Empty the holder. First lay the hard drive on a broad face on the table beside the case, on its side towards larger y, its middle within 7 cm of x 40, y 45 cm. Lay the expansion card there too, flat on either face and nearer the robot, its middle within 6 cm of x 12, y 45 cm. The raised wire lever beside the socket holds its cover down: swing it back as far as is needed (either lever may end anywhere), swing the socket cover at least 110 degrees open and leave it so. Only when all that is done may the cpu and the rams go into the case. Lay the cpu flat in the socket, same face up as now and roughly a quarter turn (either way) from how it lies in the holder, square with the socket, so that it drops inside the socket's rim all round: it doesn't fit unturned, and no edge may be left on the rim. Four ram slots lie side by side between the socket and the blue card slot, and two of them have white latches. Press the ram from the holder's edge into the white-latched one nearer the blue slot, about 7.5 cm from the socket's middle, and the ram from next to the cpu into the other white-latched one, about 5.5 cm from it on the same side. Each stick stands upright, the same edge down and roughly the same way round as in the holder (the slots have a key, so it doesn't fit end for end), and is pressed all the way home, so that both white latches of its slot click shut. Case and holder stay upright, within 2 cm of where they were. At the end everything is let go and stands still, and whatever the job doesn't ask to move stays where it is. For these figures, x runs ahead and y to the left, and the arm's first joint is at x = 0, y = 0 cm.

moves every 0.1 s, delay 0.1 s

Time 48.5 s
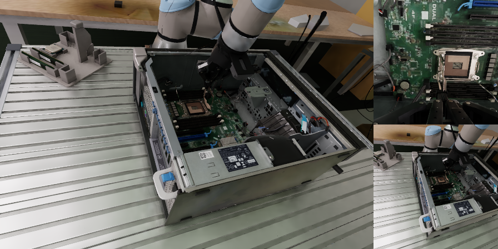C547 R536593382492596527406501467002

R525505509492500497511
R520504507495500498511
R514503505497500499510
R507501501
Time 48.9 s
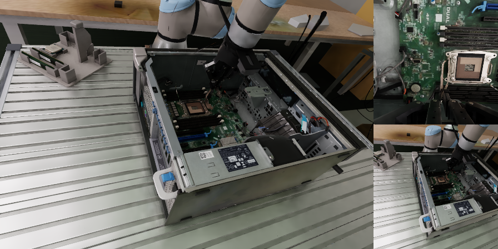C547 R542595384494597522406501467015

R503500500
hold
hold
hold
